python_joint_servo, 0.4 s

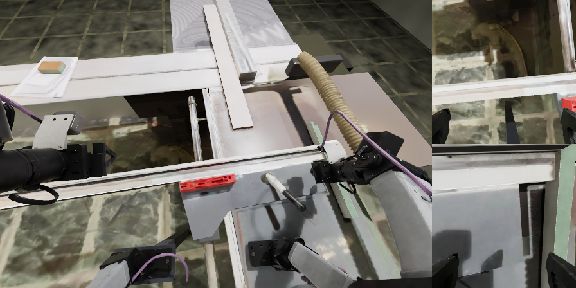R joints -37 82 60 -48 1 -40, 247 -420 127, 25 -21 -95, 2 -98 22, 70. L joints 13 74 89 -79 6 11, 271 274 295, 45 0 -89, 1 -100 1, 90. Camera 133 -5 637, 42 -5 -90, -6 -100 3
right.servo_j([-0.643, 1.436, 1.039, -0.845, 0.017, -0.696])
right.gripper.move(0.070)
left.servo_j([0.227, 1.288, 1.558, -1.383, 0.111, 0.193])
left.gripper.move(0.090)

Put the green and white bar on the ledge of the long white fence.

right.servo_j([-0.632, 1.462, 0.905, -0.570, 0.238, -0.763])
right.gripper.move(0.060)
